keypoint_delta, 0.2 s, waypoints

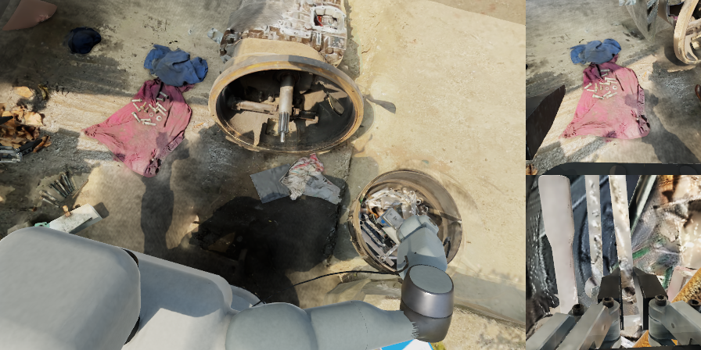R 446 1324 91, 3 100 3, 73 -4 68, 11. L -584 844 324, 48 59 65, 81 0 -59, 101. Camera 1389, 0 97 24, 100 0 0

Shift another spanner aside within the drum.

R489501489504500513487501497
